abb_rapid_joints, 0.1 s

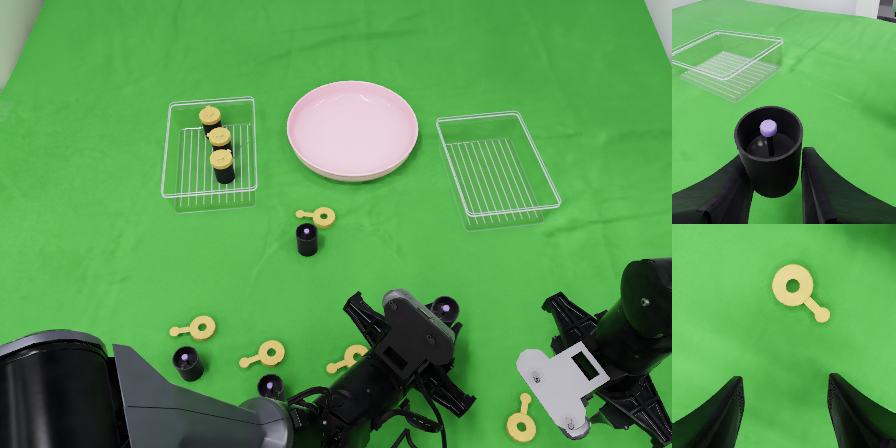R joints 9 88 -42 0 47 -112, 235 -272 78, 0 -1 -100, 86 50 -1, 50. L joints -63 125 -58 -36 -46 24, 307 -125 89, 75 -57 -34, -64 -76 -13, 27. Camera 9 -25 688, 57 4 -82, 6 -100 0
T_ROB_R: MoveAbsJ [9.3,88.0,-42.4,-0.2,47.4,-111.8], vmax, fine, tool0;
T_ROB_R: g_MoveTo 50.0;
T_ROB_L: MoveAbsJ [-63.3,125.2,-58.3,-35.9,-46.0,23.8], vmax, fine, tool0;
T_ROB_L: g_MoveTo 26.5;

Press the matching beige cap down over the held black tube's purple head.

T_ROB_R: MoveAbsJ [18.2,90.5,-40.1,-0.6,42.5,-109.0], vmax, fine, tool0;
T_ROB_R: g_MoveTo 50.2;
T_ROB_L: MoveAbsJ [-51.5,120.9,-49.8,-8.0,-51.8,13.6], vmax, fine, tool0;
T_ROB_L: g_MoveTo 12.8;
